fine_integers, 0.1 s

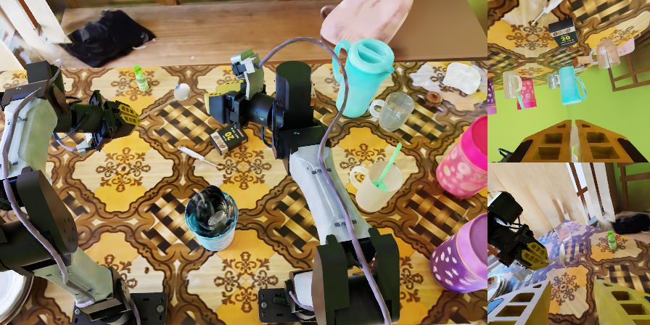R 353 -25 308, 52 84 -18, 76 -55 -35, 35. L 360 155 221, 34 -74 -58, 94 32 15, 2. Camera -121 -70 878, 49 -1 -87, -3 -100 -1
35311,-2475,30822,-18385,-6252,-12451,3488,35990,15549,22063,13705,17665,-5337,244

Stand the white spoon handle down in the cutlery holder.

35345,-2494,30715,-18424,-6236,-12425,3399,36433,13884,21301,12842,16976,-6799,0
